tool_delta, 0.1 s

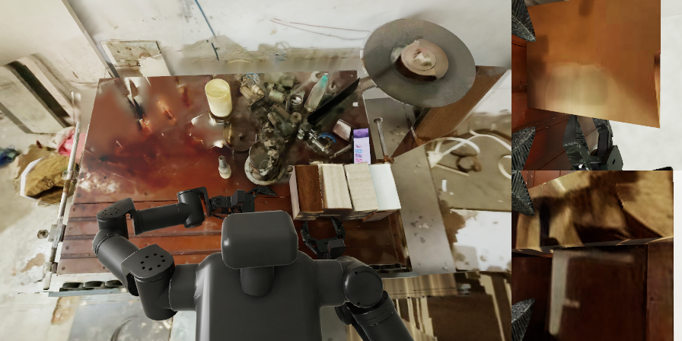R 223 1103 262, -13 34 93, 99 0 14, 93. L 89 1093 289, 96 26 4, 4 0 -100, 95. Camera 1156, -1 93 38, 100 1 0

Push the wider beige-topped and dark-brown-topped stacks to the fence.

R496500490500499500499 L500500500500500500500
